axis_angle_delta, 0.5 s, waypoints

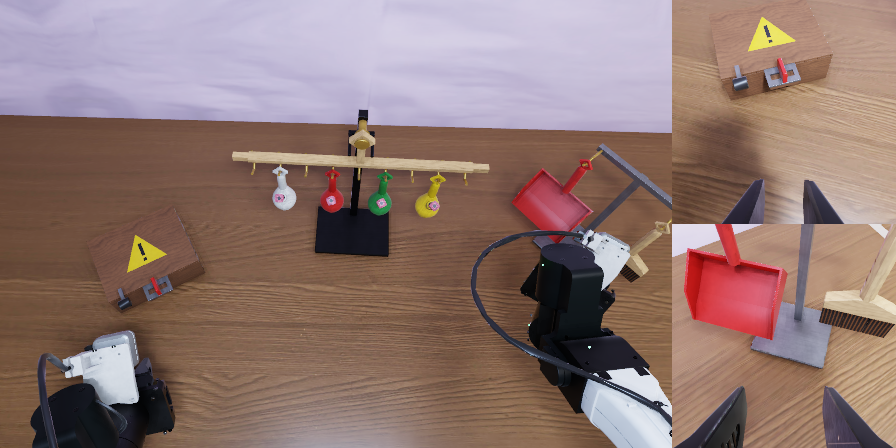R 362 -303 184, 70 -50 -51, -57 -82 2, 36. L 201 309 185, 76 18 -62, 23 -97 1, 22. Camera 66 59 849, 47 -1 -88, 1 -100 2

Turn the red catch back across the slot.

right position: -7.9 0.3 -0.5; rotation: 0.14 0.37 0.92 13.7; gripper: 3.6
left position: 0.0 0.1 0.1; rotation: 0.81 -0.42 -0.41 0.2; gripper: 2.2
